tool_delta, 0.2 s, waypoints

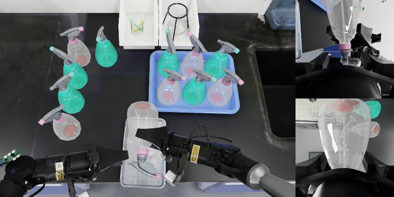R -8 632 190, -94 17 29, 18 98 1, 66. L -64 617 131, 94 26 21, 27 -96 -2, 64. Camera 860, 1 90 44, 100 -1 0

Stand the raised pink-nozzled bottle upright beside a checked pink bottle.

R500500500500500500459 L502501517500500500499
